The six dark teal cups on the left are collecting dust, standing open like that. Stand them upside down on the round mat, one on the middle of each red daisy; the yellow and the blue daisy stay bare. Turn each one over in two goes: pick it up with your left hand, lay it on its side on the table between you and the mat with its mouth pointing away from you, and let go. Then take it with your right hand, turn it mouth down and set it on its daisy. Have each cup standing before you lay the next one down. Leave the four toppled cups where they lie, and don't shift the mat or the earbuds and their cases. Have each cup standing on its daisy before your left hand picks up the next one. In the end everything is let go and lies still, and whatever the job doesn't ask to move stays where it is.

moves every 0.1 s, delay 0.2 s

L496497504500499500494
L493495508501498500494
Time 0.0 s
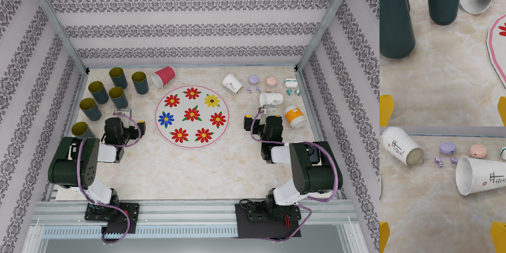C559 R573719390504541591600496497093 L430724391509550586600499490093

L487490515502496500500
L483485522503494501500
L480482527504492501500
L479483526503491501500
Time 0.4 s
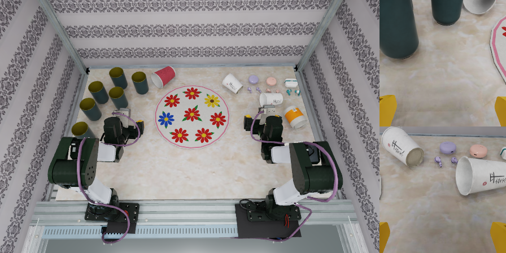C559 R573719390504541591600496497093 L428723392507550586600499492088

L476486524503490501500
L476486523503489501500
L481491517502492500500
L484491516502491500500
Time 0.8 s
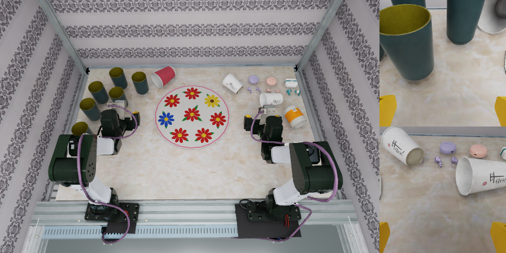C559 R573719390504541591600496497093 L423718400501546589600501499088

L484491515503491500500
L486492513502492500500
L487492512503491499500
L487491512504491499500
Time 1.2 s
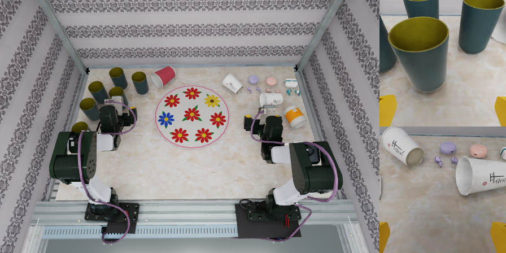C559 R573719390504541591600496497093 L419716403495545589600502505088

L488493511504492499500
L489491512505492499500
L490488513506492500500
L490485515507493500500
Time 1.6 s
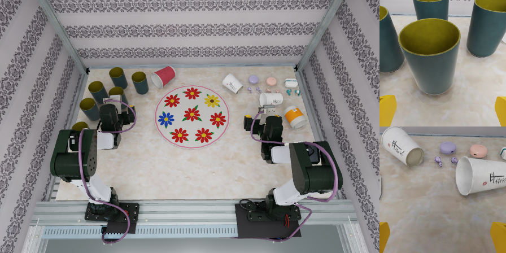C559 R573719390504541591600496497093 L417717404490545589599502510088

L491484516508493500500
L492485516508495499500
L494487516507496499500
L495487514506497499500
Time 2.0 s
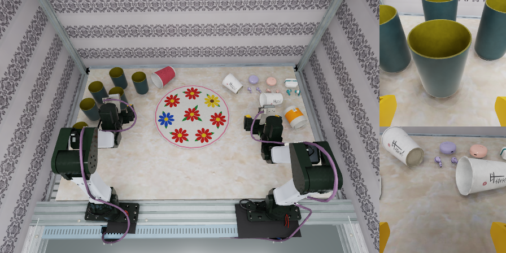C559 R573719390504541591600496497093 L415717406485544589599503515088

L496486513506497499500
L496486511506497499500
L497488510506498499500
L497489509505498499500
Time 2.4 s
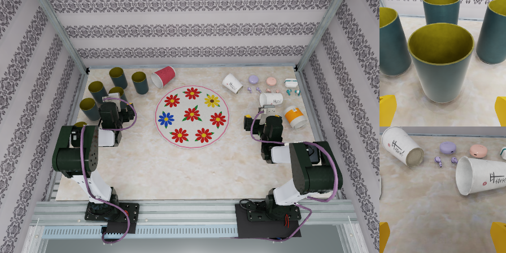C559 R573719390504541591600496497093 L415717407485543589599502516088

L497489509505498500500
L497489508505498500500
L498492505504498500500
L498496502
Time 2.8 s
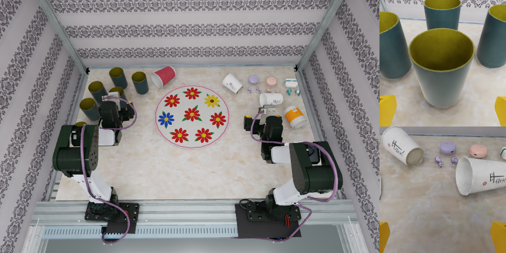C559 R573719390504541591600496497093 L414715408484541590599502517088

hold
hold
hold
hold
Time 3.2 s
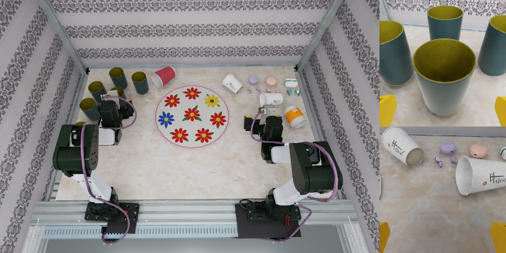C559 R573719390504541591600496497093 L414714409483539591598501518088

L499504509
L497507518
L494511529
L492513533
L492512531
L494510527
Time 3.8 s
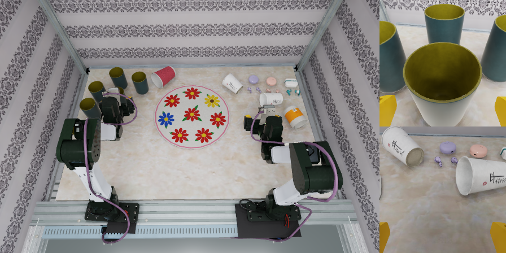C559 R573719390504541591600496497093 L413716416482539590598501519088

L497507518
L498505512
L499503505
L500503502
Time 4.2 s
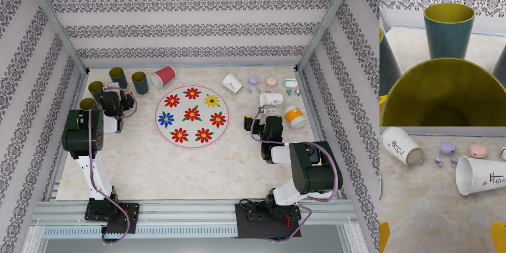C559 R573719390504541591600496497093 L411720425481539590598501520088

L501502501499503500494
L501502501499503500494
L501501500499503500488
L501502500499503500488
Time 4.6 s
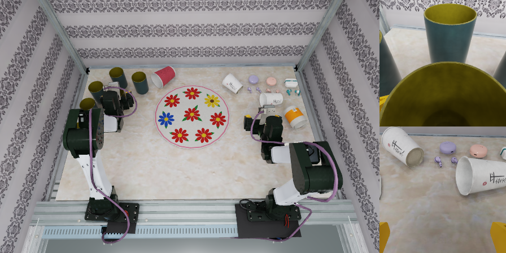C559 R573719390504541591600496497093 L410720425481538590598501521084

L502494499499503500488
L503485499499503500488
L502471499499502500488
L502457498499502500488
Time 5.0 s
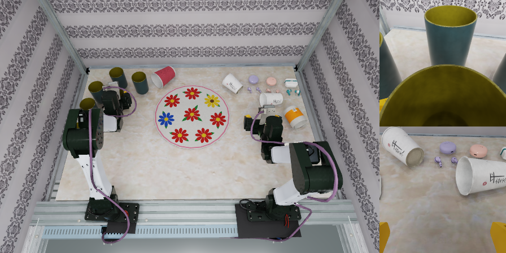C559 R573719390504541591600496497093 L410719426481538590598501520068

L502452498500502500494
L502454498501502500494
L502472497500502500494
L501488495498502500504
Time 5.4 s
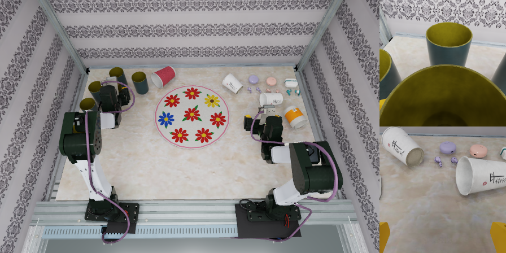C559 R573719390504541591600496497093 L410710426481538590598501520067

L501494495497502500500
L502492496
L502490497
L502487498
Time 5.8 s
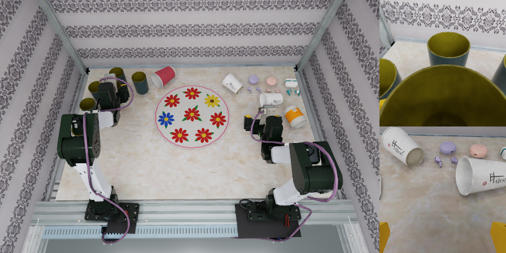C559 R573719390504541591600496497093 L410708426481540590598501520067

L502486498
L501486499502502501500
L501491500
hold
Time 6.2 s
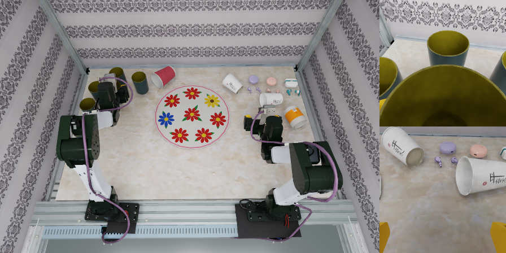C559 R573719390504541591600496497093 L410707425482540590598500519067

L501503500
L500503500
L500502500
L500502500
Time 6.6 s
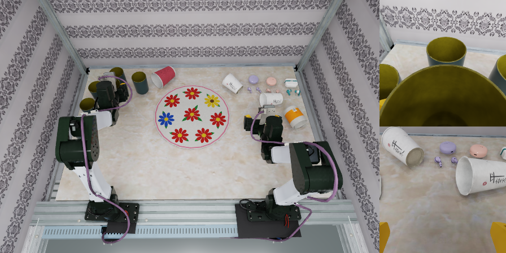C559 R573719390504541591600496497093 L411705425483539590598501518067

L500503500
L500502500
L500502500
L500502500
L500502500
R498499498499499498494 L505502494498500499500
R495497496497497497494 L509501489495501498500
R492495492495495494500 L516501480491503496500
R488490490494492491500 L521499474489504495500
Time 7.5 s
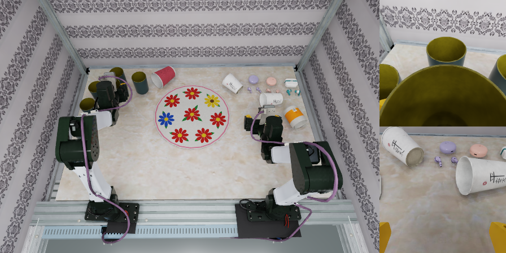C559 R573720390504542591600496497090 L411705425483540590598501518067

R484487488493490488500 L528501469486506494500
R483488487492489486500 L534508465483508492500
R481489486491488485500 L536517461478509492500
R482491484490487483500 L536521459476509491500
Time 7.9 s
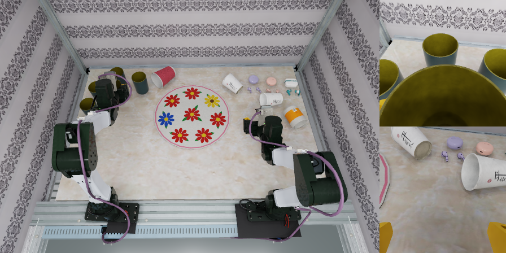C559 R570718386501546589599490504088 L414701420487546588599501515067

R483492482489487482500 L537520458475509491500
R484492481489486480500 L537516458476509491500
R484492480490486480500 L538511458477508491500
R484492479490485479500 L538510457477508492500
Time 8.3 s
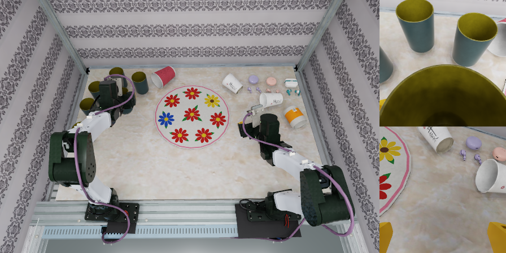C559 R564714381495554584596478520088 L424704410498563577600497506067

R484493478491485479500 L538511456476507493500
R484492478491484479500 L537512455475507493500
R484491478492484479500 L535513453475506494500
R485490479493484478500 L535512452475505495500
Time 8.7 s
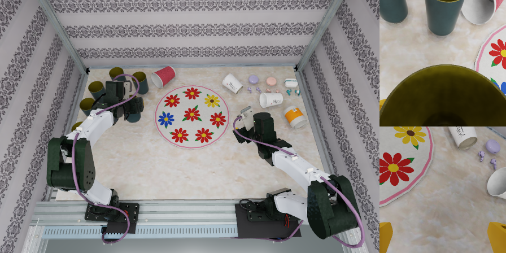C559 R557712375491562578586465538088 L435706400508577564600491498067

R485490479494483479500 L534512451475505496500
R486491479495483479500 L534511451476505497500
R487490479496483479500 L533512450475504498500
R486490479496482479500 L532514450474503499500
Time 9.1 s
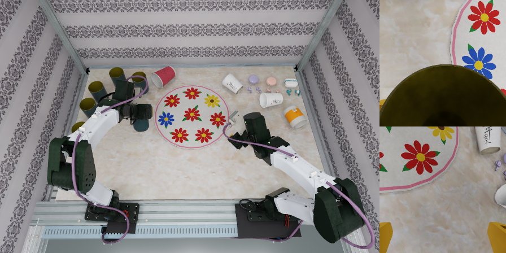C559 R550710369488569571570455556088 L445708390515587547599487492067

R487489479497482479500 L531516450474502501500
R487489479498482479500 L530520450473502502500
R488490478498481479500 L529525448471501504500
R489491478498481479500 L527525448471501506500
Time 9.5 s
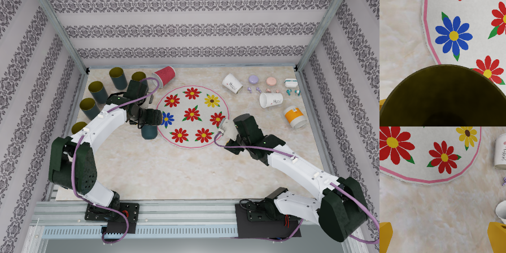C559 R544708363486574565549448570088 L456708380519593531598484488067

R490491479498481479500 L527523449471500507500
R489492478498480479500 L526522449472500508500
R489493477498479479500 L525522448472500509500
R490494476498479478500 L523523447472499511500
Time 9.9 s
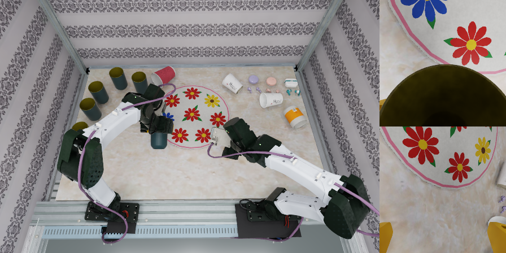C559 R538705356485578561524443579088 L467712370517598512598484486067

R491494475499479478500 L522524447473499512500
R492493474500478479500 L521524448473499513500
R493493472501478479500 L519524449474498514500
R493493472501478480500 L518525450475498515500
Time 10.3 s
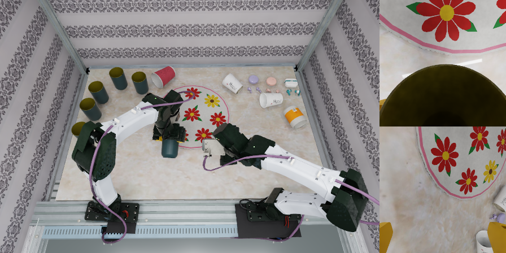C559 R532703349483581556495442582088 L479717360513599495598487484067

R493493471502477480500 L515527451477498515500
R493494471502477480500 L513528452478498515500
R492497470502477480500 L508530456480497515500
R490499470502478480500 L505530460483497514500
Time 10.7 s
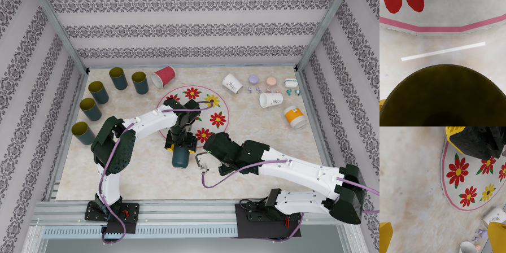C559 R526700340481583552467445577088 L489723351506598480598491484067

R487504472502478480500 L497532467486497513500
R484507474502478480500 L492533475488497511500
R481512479502478479500 L490530481491497509500
R478515482503478479500 L488528482491498509500
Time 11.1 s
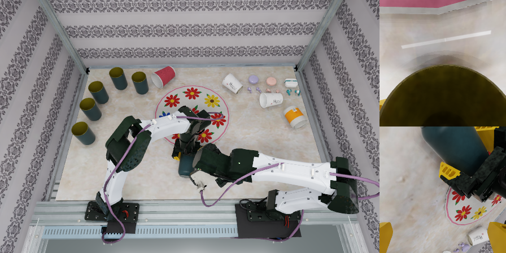C559 R519701330481586547441451565088 L494731344500596472599495484067

R477518488503479479500 L485523480491498509500
R476519492503479479500 L485522480491498509500
R477518498503480479500 L485522480491498509526
R479517501503480480500 L485521480491498509526
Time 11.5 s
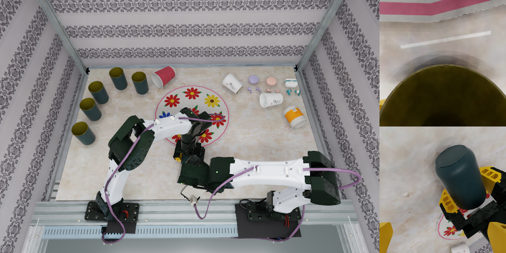C559 R510707325487589543421464550088 L495733344500596471599495485067

R484514504503480481500 L484509480493498510516
R488512505503480481500 L483495480494498510500
R492508505502482483500 L484478483501497508500
R496506505502485484500 L485463486507497508500
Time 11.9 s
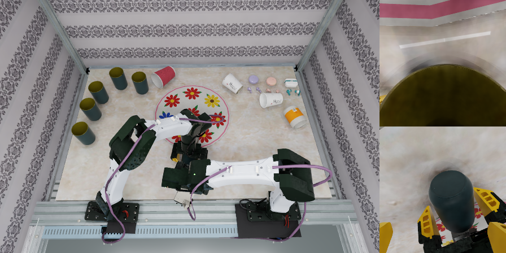C559 R501713325494591542409478535088 L495735344501596471599495486092

R501504505502488486500 L485458489510498507500
R505503505502491487500 L481454495512498507500
R507503505502492487500 L476456500513497508500
R508503505502493487500 L473455504514496509500
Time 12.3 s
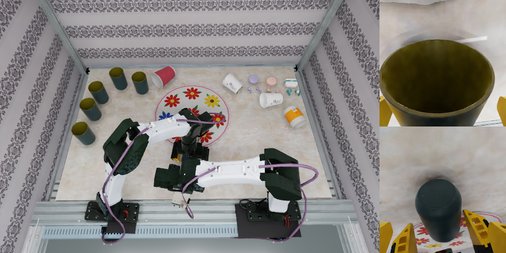C559 R497715326496591541404485522088 L496727343503598478599494487092

R509503504502494488500 L476463502511497509500
R511502505502496489500 L475463508512497508500
R511501507503496490500 L471464513513497508500
R511501508503497490500 L466461517515497508500
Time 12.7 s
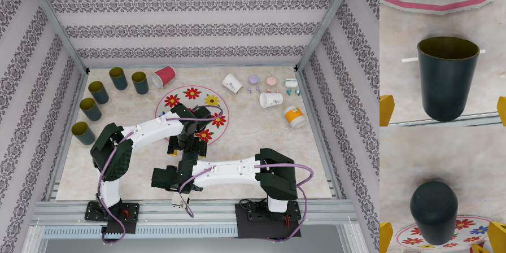C559 R495716326497591541402489516088 L494714346503600492599496490092

R511501508503497490500 L469465515513498507500
R511502508502498490500 L467464519514498506500
R511503508502499491500 L466465520514498507500
R511503508502499492500 L466465520514498507500
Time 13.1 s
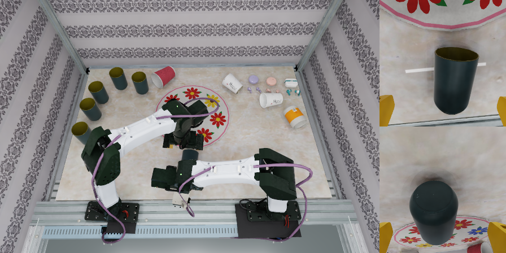C559 R495716327497591542401490514088 L490706350503600503600498491092

R511503507502499492500 L468466518513499506500
R511503506502499492500 L471469515511500506500
R511503506502500492500 L473474511508500507500
R511503505502500492500 L476478509506500507500
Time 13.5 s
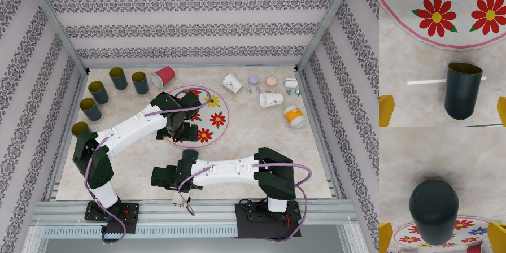C559 R495716328498591542401491514088 L484698356502599515600498494092

R511503506502500492500 L478481506505500506500
R510502504502499493500 L479483504504500506500
R508500503501499495500 L480483503504500506500
R505498501501499497500 L480483503505500505500
